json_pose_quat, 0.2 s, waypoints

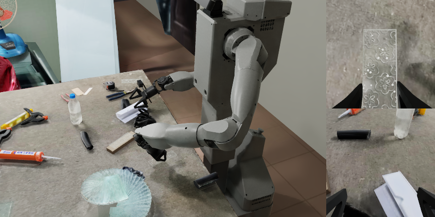R 437 -247 125, 91 1 -41, 1 -100 2, 89. L 414 181 56, -49 -12 -86, -25 97 1, 43. Camera 874 1507 1312, -27 -78 -56, -94 33 0
{"right": {"position": [0.437, -0.247, 0.125], "rotation": [0.003, 0.840, 0.010, 0.542], "gripper": 0.089}, "left": {"position": [0.414, 0.181, 0.056], "rotation": [0.260, 0.121, -0.957, 0.030], "gripper": 0.043}}

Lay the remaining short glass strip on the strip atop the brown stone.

{"right": {"position": [0.438, -0.246, 0.127]}, "left": {"position": [0.432, 0.156, 0.075], "rotation": [0.257, 0.141, -0.955, 0.040], "gripper": 0.032}}
